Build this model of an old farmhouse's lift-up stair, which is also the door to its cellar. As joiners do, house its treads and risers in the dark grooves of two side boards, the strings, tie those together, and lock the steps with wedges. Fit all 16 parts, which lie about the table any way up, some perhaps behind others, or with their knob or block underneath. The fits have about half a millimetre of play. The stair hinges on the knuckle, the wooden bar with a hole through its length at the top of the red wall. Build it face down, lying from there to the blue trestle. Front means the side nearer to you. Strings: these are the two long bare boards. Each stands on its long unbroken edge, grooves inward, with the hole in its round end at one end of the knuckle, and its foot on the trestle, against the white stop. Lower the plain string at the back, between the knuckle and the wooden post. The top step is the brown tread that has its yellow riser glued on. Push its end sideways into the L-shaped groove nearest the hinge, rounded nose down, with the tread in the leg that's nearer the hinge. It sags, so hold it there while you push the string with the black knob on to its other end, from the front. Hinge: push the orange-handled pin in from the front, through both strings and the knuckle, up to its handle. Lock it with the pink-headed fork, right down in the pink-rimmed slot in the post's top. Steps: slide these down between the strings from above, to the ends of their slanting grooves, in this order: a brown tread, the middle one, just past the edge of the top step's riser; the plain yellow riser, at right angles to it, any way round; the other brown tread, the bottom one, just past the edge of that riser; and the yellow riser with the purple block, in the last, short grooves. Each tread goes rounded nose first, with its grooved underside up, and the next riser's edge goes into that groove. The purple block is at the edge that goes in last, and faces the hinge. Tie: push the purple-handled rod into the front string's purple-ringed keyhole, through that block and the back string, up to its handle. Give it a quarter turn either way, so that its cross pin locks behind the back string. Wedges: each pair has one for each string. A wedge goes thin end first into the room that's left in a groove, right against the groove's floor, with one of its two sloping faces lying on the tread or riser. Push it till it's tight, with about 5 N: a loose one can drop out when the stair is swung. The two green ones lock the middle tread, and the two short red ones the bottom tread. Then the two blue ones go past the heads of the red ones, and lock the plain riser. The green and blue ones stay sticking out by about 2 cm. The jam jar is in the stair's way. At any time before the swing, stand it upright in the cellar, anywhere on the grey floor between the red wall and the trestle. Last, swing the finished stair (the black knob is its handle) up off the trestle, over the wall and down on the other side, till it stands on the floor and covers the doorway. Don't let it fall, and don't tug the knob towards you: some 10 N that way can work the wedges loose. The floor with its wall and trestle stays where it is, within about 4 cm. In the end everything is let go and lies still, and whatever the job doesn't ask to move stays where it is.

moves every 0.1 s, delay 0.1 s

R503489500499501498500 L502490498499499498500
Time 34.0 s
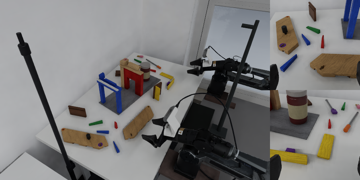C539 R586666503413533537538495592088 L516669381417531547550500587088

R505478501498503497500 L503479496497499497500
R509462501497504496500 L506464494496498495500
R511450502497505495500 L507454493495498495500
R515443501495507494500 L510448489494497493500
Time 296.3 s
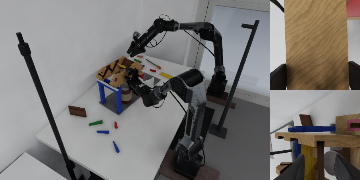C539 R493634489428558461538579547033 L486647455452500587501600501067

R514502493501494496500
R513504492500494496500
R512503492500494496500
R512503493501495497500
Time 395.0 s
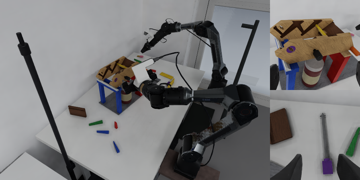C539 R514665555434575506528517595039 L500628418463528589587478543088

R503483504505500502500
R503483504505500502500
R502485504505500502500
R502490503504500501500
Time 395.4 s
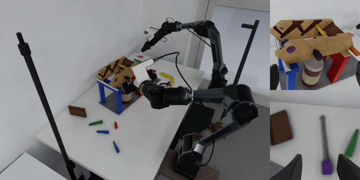C539 R514662555433574507527516595039 L501628418463528589587478543088

R501496503
R500498502
R500499502
R500498502
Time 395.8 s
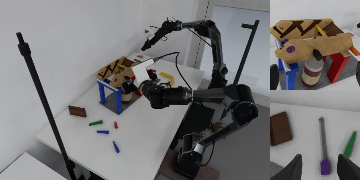C539 R515661556433573508527514595039 L501628418463528589587478543088

R500498502
R500499502
R500498502
R500498502
R500498502
R500498502
R500498502
R502507515502503499500
R503516527502506497500
R504523536502508496500
R506530540502508494500
R508533539502508494500
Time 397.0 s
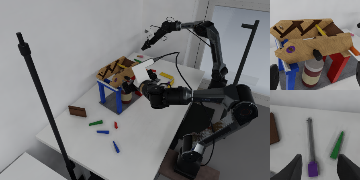C539 R516665564436575515533510594039 L501628418463528589587478543088

R508531539502508494500
R508529537502508495500
R508525533502507495500
R508521528502506496500
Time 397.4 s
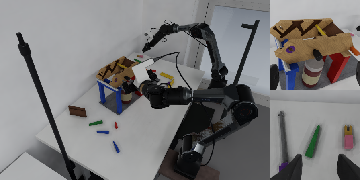C539 R519675576442579521541506591039 L501628418463528589587478543088

R506517523502505497500
R504510516502503498500
R503508513502502499500
R503507512502502499500
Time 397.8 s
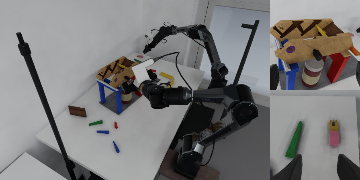C539 R520679580445580523544504590039 L501628418463528589587478543088

R503507513502502499500
R503507512502502499500
R503506512502502499500
R503506511502503499500
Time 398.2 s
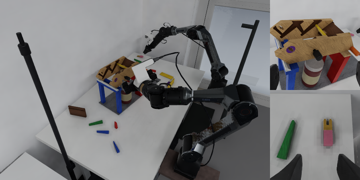C539 R521681583446581524545503589039 L501628418463528589587478543088

R503505511502503499500
R503504510502502499500
R502502508
R501501506
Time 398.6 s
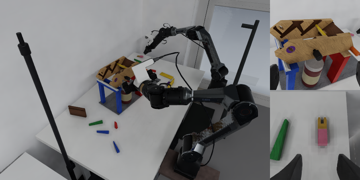C539 R522683585448581526547502588039 L501628418463528589587478543088

R501500505
R500500504
R500500504
R501500504
R501500504
R501500504
R500500504
R500500504
R501500504
R501499503
R501499503
R501500503
R501500504
R501500503
R501500503
R500499503
R501500503
R501500503
R501500503
R501499503
R501500503
R501500503
R501500503
R501500503
R501500503
R501500503
R501500502
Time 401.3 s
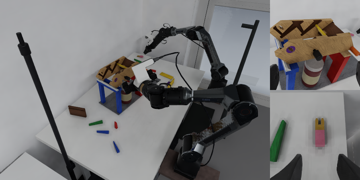C539 R522683586448581527547501588039 L501628418463528589587478543088

hold
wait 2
R495508504
R490517506
R491515505
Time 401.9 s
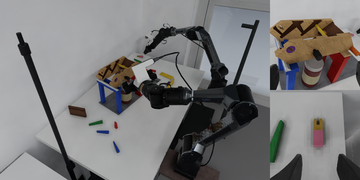C539 R522685587448581527547501588039 L501628418463528589587478543088

R489515504
R488512503
R486510504
R488507500
